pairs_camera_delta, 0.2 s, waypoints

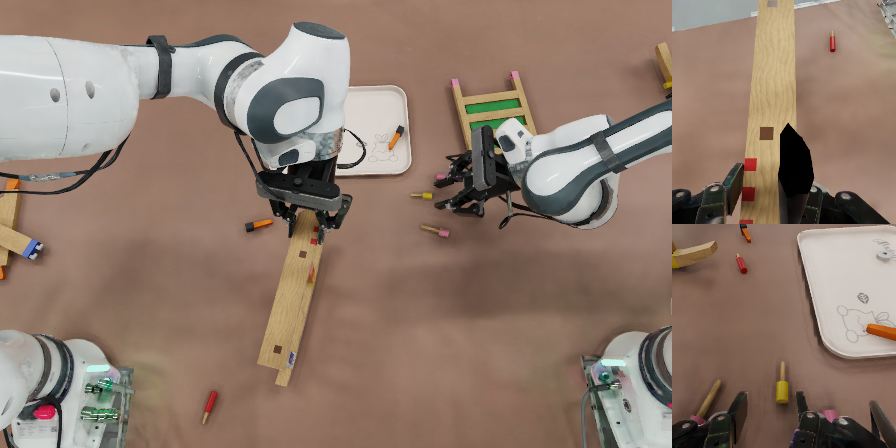R 216 -61 1086, -67 24 70, 3 -94 35, 42. L -51 15 901, -9 76 65, -97 -20 11, 44. Camera 1034, -2 -35 -94

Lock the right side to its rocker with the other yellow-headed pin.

R: position x=-15 y=-2 z=+16 rotation rx=-0.2 ry=-0.9 rz=+2.0 grip=+1 | L: position x=+0 y=+0 z=+0 rotation rx=+0.0 ry=+0.0 rz=+0.2 grip=-40
